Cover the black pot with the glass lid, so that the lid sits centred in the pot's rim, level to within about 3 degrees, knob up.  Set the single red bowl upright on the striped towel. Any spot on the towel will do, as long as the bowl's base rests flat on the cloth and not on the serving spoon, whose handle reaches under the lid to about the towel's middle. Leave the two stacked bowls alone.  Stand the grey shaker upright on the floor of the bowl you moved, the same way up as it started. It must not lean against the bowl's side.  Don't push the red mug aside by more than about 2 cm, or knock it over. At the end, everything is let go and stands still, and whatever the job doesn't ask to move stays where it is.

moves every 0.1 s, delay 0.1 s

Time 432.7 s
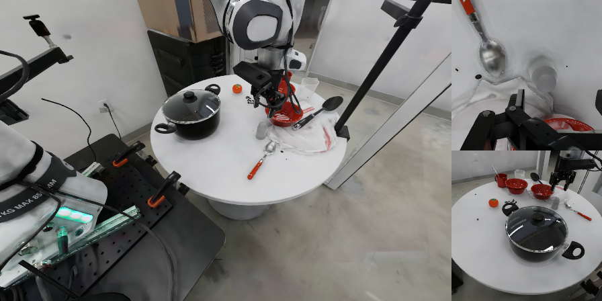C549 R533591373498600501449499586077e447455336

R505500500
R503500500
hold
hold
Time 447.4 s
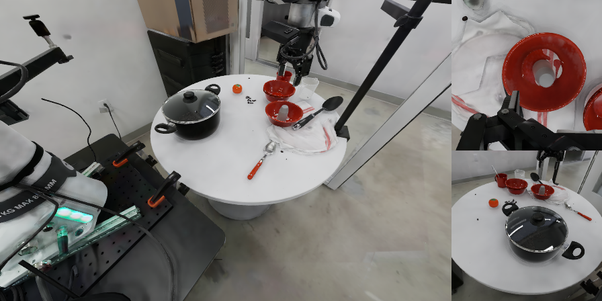C549 R555571393500600503465497594088e455466338

R497497490497499500500
R500498492497499499500
R501497493497499499500
R501496495
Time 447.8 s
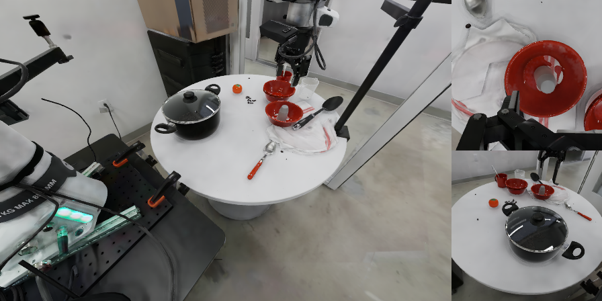C549 R553572391499600501464499593088e454464338

R501496497
R500497499
hold
hold
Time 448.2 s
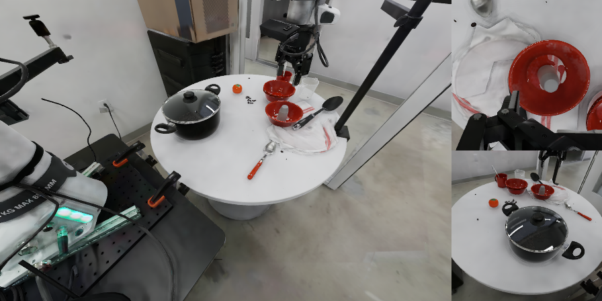C549 R554571390500600500463500593088e454463338

hold
hold
hold
hold
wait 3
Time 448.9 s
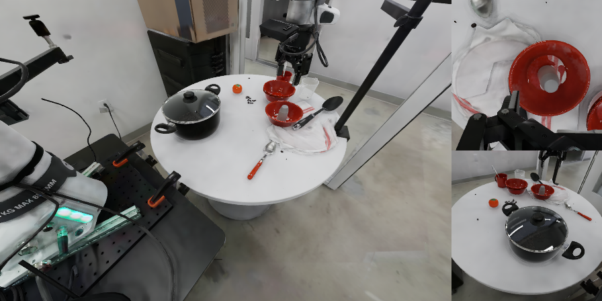C549 R554571390500600500464500593088e454463338

hold
hold
hold
hold
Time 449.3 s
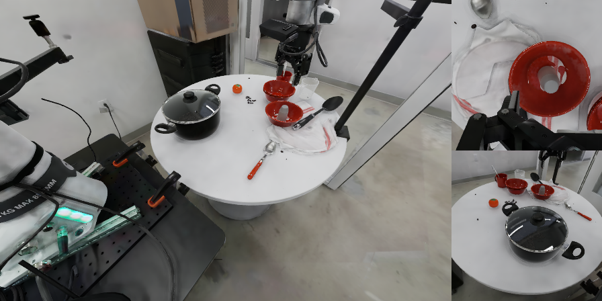C549 R553571390500600500464500593088e454463338

hold
hold
hold
hold
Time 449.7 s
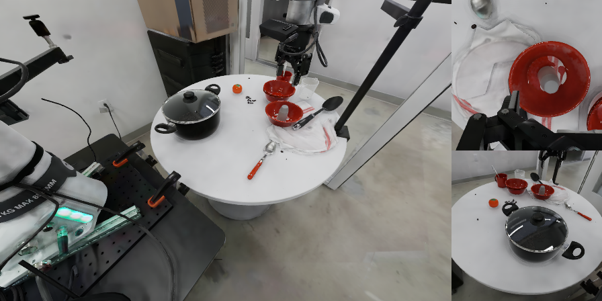C549 R553571390500600500464500593088e454463338

done
